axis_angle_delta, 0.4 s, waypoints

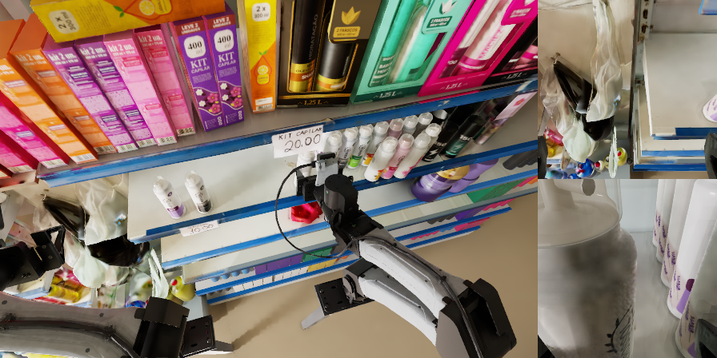R 313 -210 83, 96 -1 -27, -1 -100 -1, 81. L 190 388 253, 83 0 -56, 1 -100 1, 98. Camera -81 18 707, 53 -14 -84, -25 -97 0

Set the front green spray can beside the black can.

right position: 0.1 1.9 0.0; rotation: -0.02 0.00 1.00 26.6; gripper: 8.2
left position: 0.0 0.0 0.0
